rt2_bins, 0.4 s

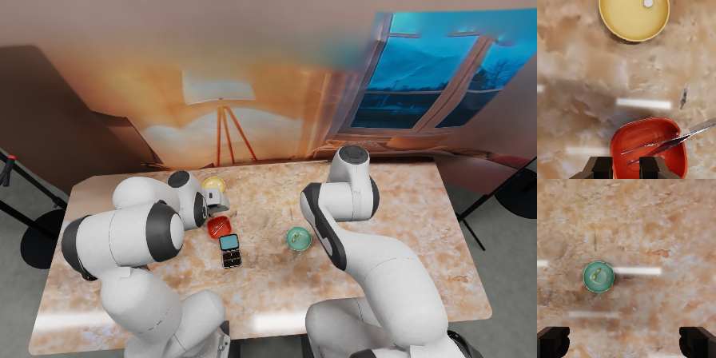R 329 -221 315, -2 1 -100, 2 -100 -1, 78. L 424 214 106, 2 -12 -99, 9 -99 12, 18. Camera -99 -12 1235, 51 -1 -86, -5 -100 -2

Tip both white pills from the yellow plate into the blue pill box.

0 128 128 128 128 128 128 0 162 115 125 152 130 94 199
